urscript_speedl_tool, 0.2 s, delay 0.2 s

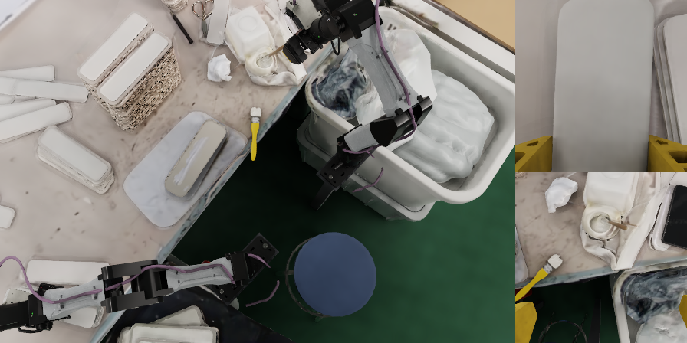R 118 940 609, -33 88 34, 69 -2 72, 94. L -580 1211 -45, -42 91 3, 18 5 98, 57. Camera 1260, 0 96 27, 100 0 0

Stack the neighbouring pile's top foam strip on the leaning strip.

speedl(in_tool([0.000, 0.000, 0.000, 0.00, 0.00, 0.00]), a=5) # right
rq_move(0) # right
speedl(in_tool([0.001, 0.007, -0.003, 0.00, 0.00, 0.00]), a=5) # left
rq_move(113) # left
